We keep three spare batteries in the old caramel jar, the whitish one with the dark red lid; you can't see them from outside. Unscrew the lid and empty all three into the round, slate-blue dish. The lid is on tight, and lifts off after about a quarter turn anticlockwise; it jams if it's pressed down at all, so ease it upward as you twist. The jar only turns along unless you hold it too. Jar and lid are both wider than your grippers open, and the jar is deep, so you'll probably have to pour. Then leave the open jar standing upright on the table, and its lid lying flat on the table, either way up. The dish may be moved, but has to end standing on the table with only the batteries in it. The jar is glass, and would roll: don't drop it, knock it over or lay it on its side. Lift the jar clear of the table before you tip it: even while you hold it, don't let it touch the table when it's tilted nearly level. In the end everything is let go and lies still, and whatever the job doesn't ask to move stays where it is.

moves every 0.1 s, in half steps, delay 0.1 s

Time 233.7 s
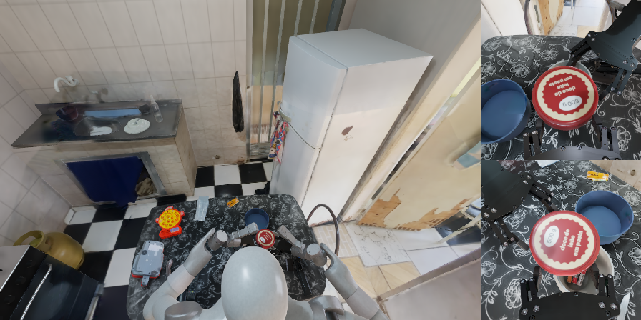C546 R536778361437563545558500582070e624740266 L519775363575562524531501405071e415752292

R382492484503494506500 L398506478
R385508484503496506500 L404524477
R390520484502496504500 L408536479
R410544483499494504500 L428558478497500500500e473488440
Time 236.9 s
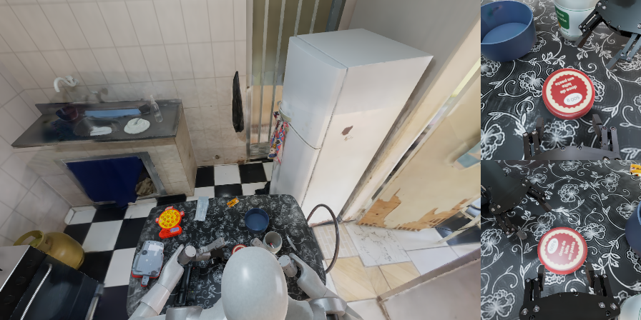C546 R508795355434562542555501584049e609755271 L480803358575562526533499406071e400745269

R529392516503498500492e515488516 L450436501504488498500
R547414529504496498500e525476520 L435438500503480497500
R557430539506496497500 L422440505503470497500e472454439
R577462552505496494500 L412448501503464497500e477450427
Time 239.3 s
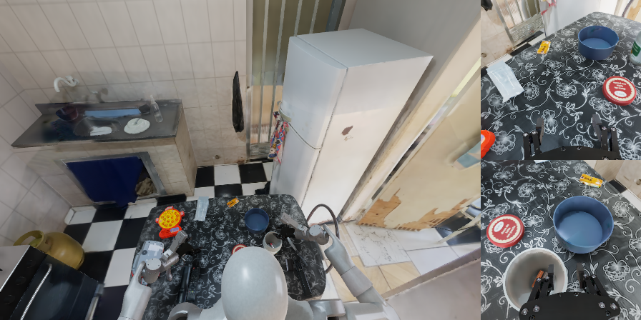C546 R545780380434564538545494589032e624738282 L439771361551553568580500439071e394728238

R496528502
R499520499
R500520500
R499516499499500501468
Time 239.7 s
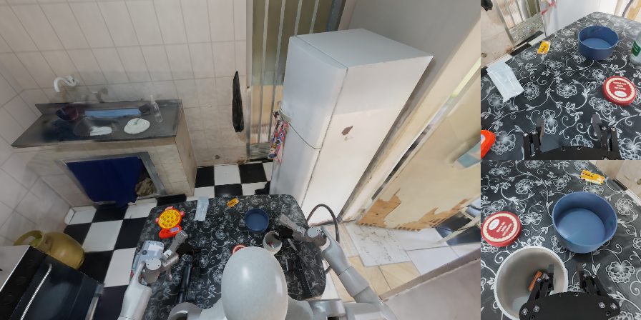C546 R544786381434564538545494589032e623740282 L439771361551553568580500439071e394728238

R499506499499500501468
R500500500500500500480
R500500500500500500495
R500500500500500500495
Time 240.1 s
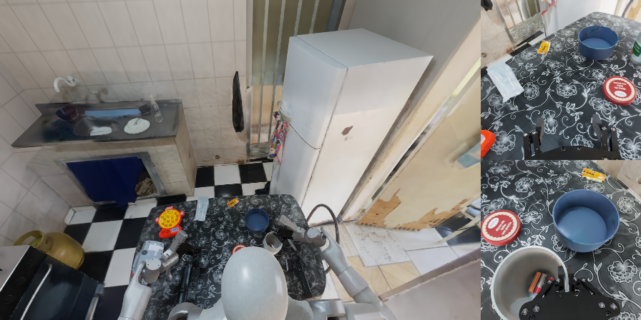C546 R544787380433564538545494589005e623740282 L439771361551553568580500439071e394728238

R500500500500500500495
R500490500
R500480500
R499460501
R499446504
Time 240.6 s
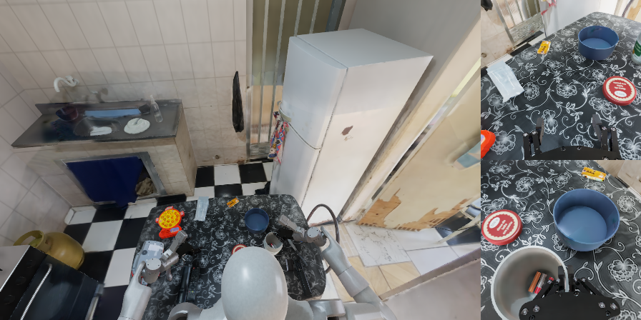C546 R544785380434565538546495589005e623740282 L439771361551553568580500439071e394728238

R499462504
R497482503
R499492501
R499492501
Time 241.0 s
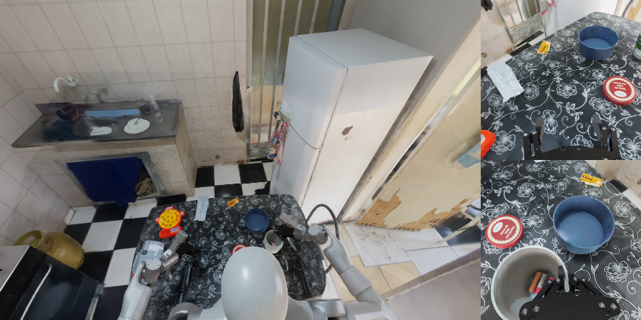C546 R544780380434564538545495589005e624738283 L439771361551553568580500439071e394728238

R499492501
R499492501
R499494501
hold
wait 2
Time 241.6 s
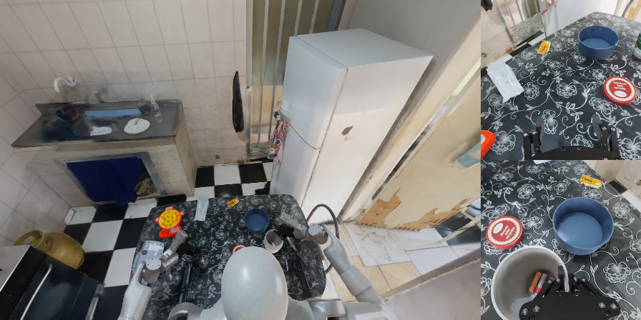C546 R544780380433564538545494589005e624738283 L439771361551553568580500439071e394728238

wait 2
R499488501503500497495
R499476504508500494495
R496450516519498485495
R494434522526496480495
R483422536536490476495
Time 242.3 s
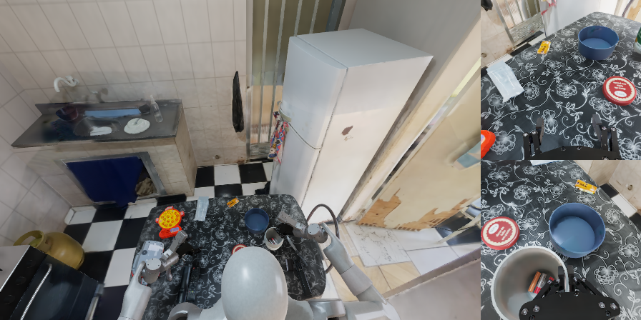C546 R544773382437565543544483588005e625736285 L439771361551553568580500439071e394728238

R479424546541488473495
R470436559546484474495
R462452568546480474495
R456476571543480477495
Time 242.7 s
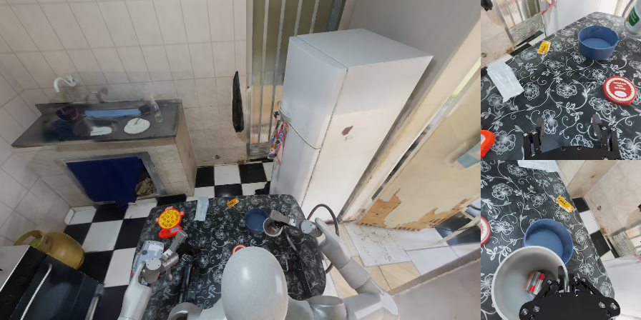C546 R539760392445562556528450582005e624734292 L439771361551553568580500439071e394728238

R455488576544478478495
R454508571544478481495
R454516571545478484495e459530533
R456530563543478485495e460532526
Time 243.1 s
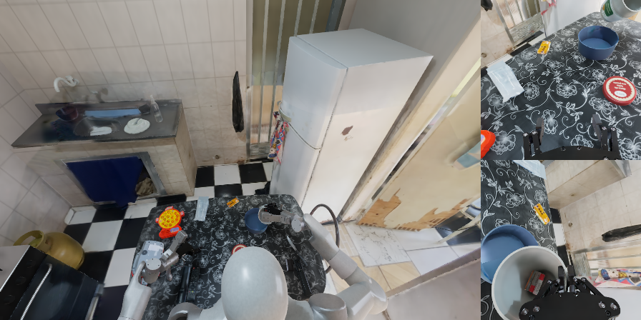C546 R530758407444549566505422563005e618736301 L439771361551553568580500439071e394728238

R457536556545480487495
R462540544546482488495
R466538537545484490495
R473536521542486490495
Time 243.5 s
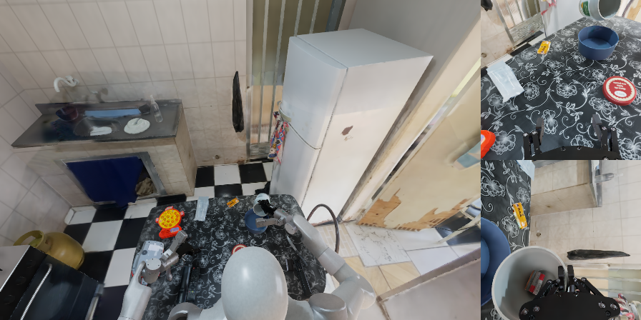C546 R522764418437531572490406531005e611742305 L439771361551553568580500439071e394728238

R478530509542488492495
R484522496541492494495
R488522486535496494495
R492514479534498496495
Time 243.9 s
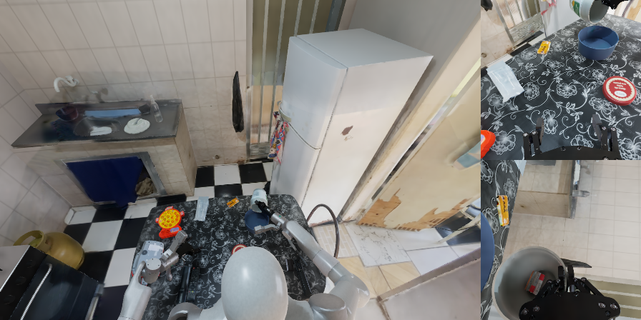C546 R518767420433511573483402499005e607745305 L439771361551553568580500439071e394728238

R493508475534498496495
R495506473531500496495
R496504472528500496495
R494502471531500496495
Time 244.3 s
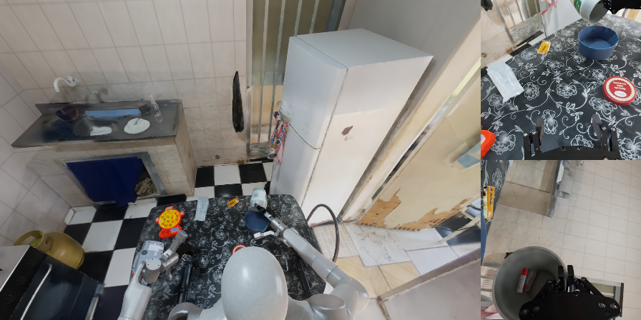C546 R517767415433495574480405475005e606748303 L439771361551553568580500439071e394728238

R496502472531500496495
R493506472528500496495
R495506473530500497495
R493506472531500496495
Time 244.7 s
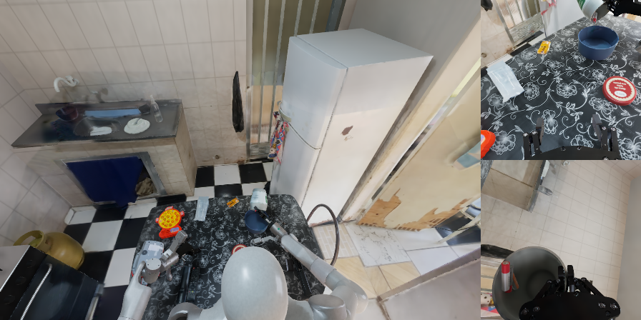C546 R517766410432480571477414454005e605750301 L439771361551553568580500439071e394728238

R495510473529500494495
R495510476525500496495
R493512480524500498495e473520497
R495510485518500498495e479516497
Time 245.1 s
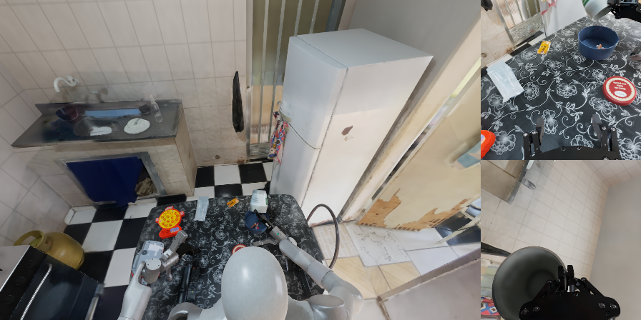C546 R516767405432468566475426437005e601753301 L439771361551553568580500439071e394728238

R497508492510500498495
R498504496
hold
hold
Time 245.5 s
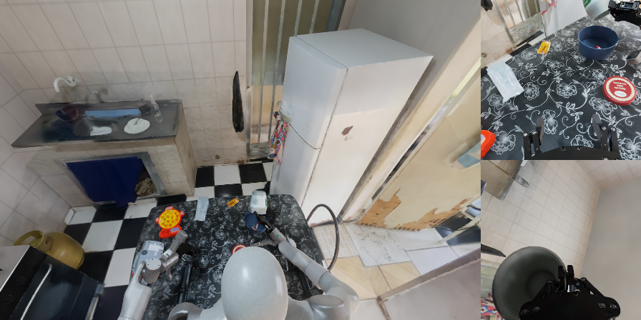C546 R516768404431465564474430433005e599754301 L439771361551553568580500439071e394728238

R497500497
R497500497
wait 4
R502498504493500502495
R505498510486500503495
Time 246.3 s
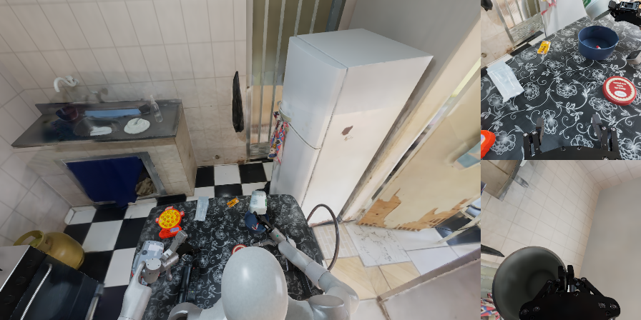C546 R516768404431465563474430433005e599754301 L439771361551553568580500439071e394728238

R509496522472500504495
R514494535458500505495
R515490543448500507495
R512492549441500508495
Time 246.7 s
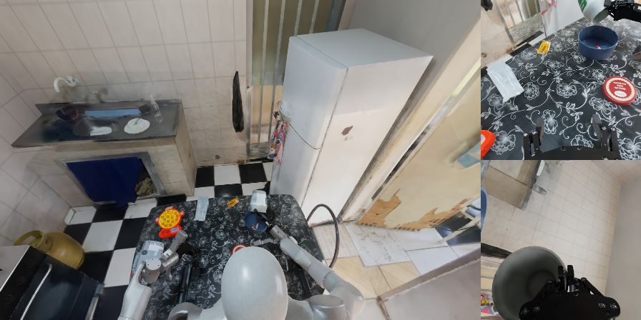C546 R517769410432481571477414454005e603752301 L439771361551553568580500439071e394728238

R512492546441500508495
R512488543441502508495
R514478532442506510495
R515468519444508511495
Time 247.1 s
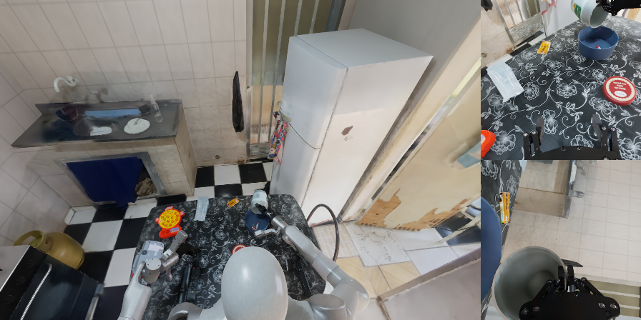C546 R520771419434511574482402499005e607747303 L439771361551553568580500439071e394728238

R521460495445512512495
R529452477445516512495
R536450455447518514495
R541450443448522515495e527490476
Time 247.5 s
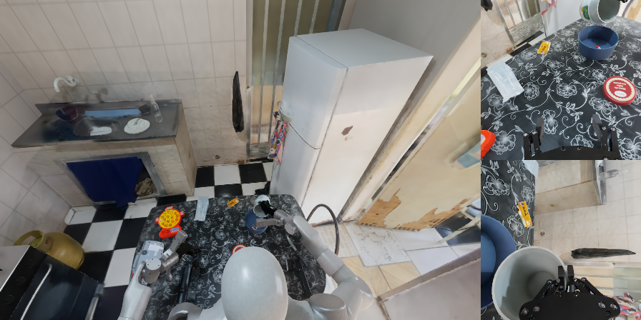C546 R525765416440538570494410543005e611743303 L439771361551553568580500439071e394728238

R545462430448524518495e527494468
R546470420450524522495
R549490414450524522495
R549506414450524525495
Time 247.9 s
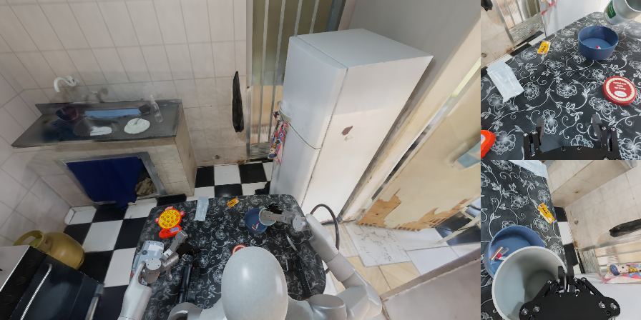C546 R534758402445556562517434574005e617741297 L439771361551553568580500439071e394728238

R542536419450520528495
R539556425449518529495
R530582438453514528495
R523594451460512526495
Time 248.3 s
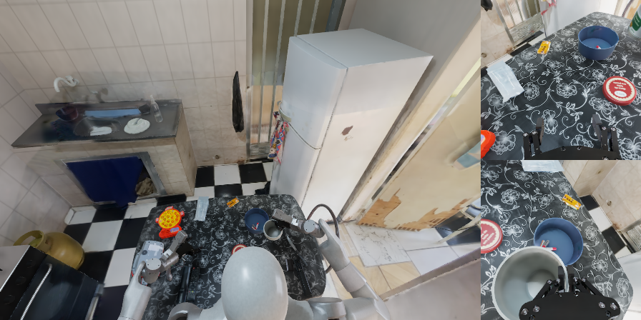C546 R542765387440564549539470587005e620742287 L439771361551553568580500439071e394728238

R513594465468508520495
R506584478478502515495e479530478
R499560489488500510495e481524488
R498540493493500505495
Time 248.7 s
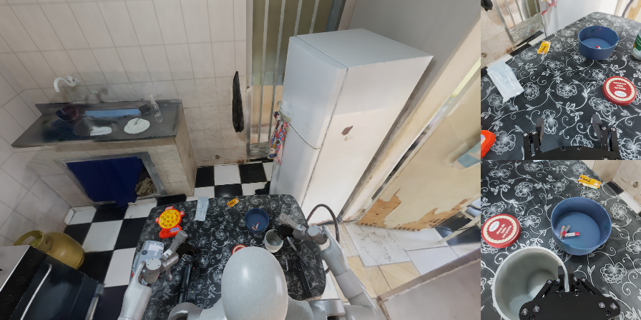C546 R545782381434564539545492589005e618746281 L439771361551553568580500439071e394728238

R498522496
R497512497
R497504497
R497500497
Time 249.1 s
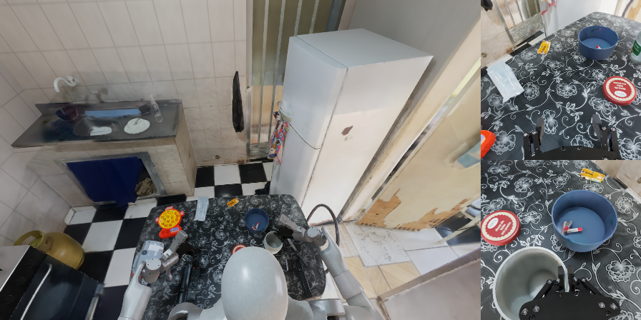C546 R545786381434565538546494589005e617748280 L439771361551553568580500439071e394728238

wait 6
R499502499499500501524
R500500500500500500524
R501502499500502500518
hold
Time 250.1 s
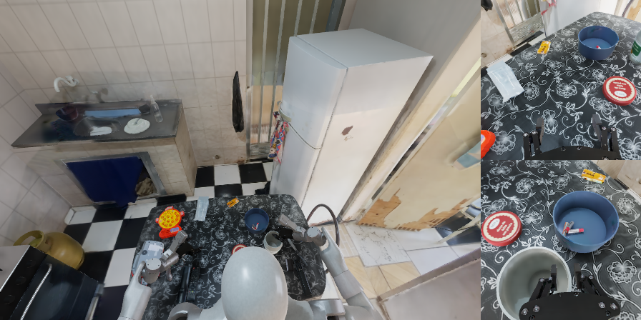C546 R544786380433564538545494589026e617748280 L439771361551553568580500439071e394728238

hold
hold
hold
R503486500
R506474497
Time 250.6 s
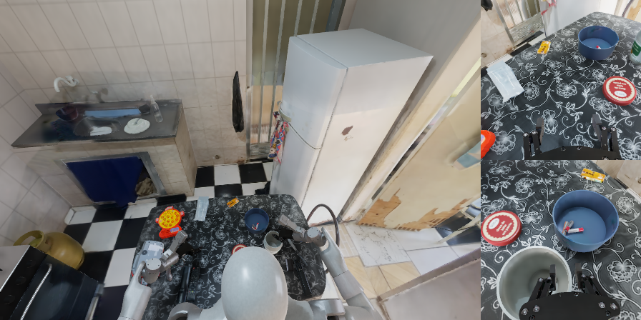C546 R544786380434564538546495589027e617747280 L439771361551553568580500439071e394728238

R522454491
R536438481
R562438470
R580444460
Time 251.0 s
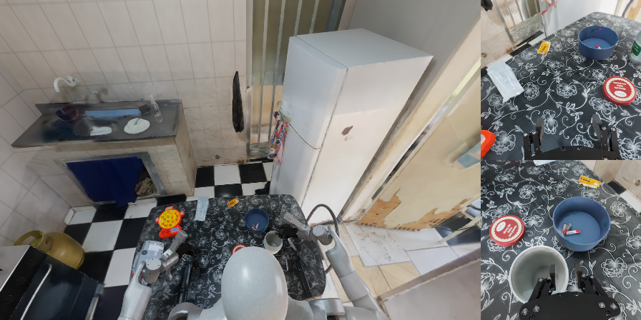C546 R549775378433563538546495589027e621743277 L439771361551553568580500439071e394728238

R587468455
R584484455
R559498465
R539504476
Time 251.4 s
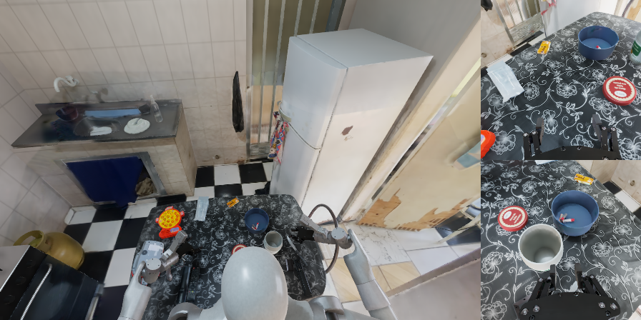C546 R565767370433563539546494589027e627735267 L439771361551553568580500439071e394728238

R518504486
R505504494
hold
hold
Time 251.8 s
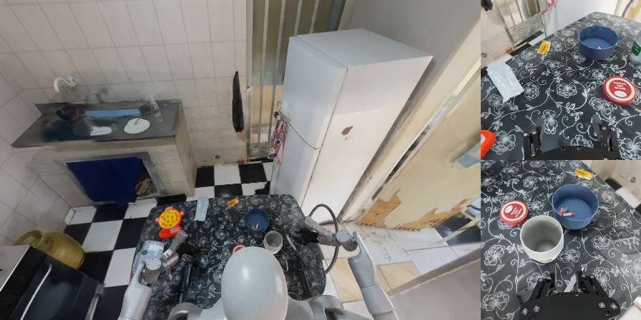C546 R569767368434564538546494589027e628734264 L439771361551553568580500439071e394728238

hold
hold
hold
hold
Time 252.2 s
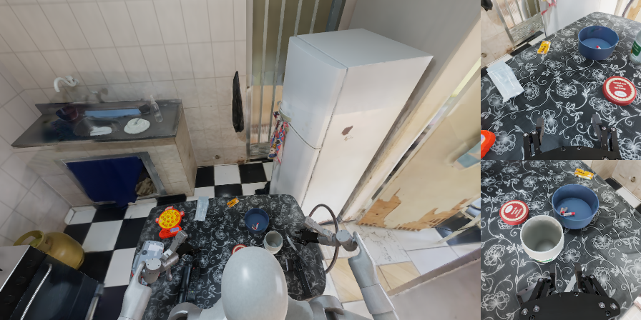C546 R569767368434564538546494589027e628734264 L439771361551553568580500439071e394728238

hold
hold
hold
hold
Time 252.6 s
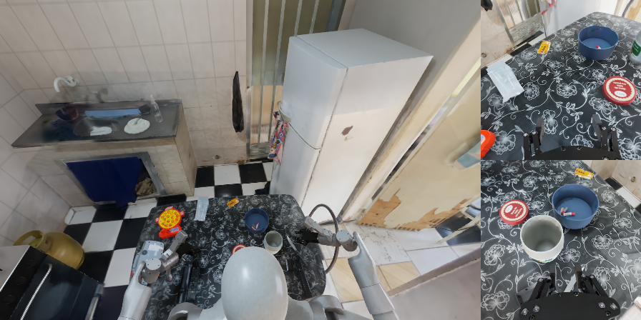C546 R569767368434564538546494589027e628734264 L439771361551553568580500439071e394728238

hold
hold
hold
hold
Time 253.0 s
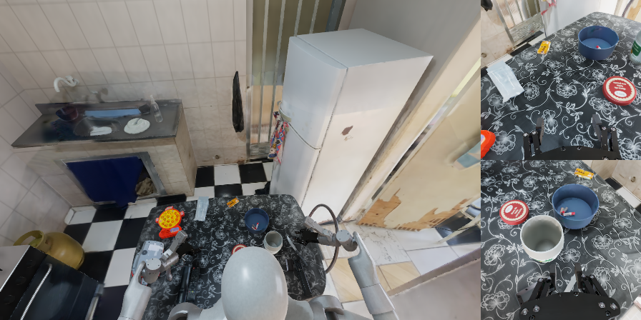C546 R569767368434564538546494589027e628734264 L439771361551553568580500439071e394728238

done
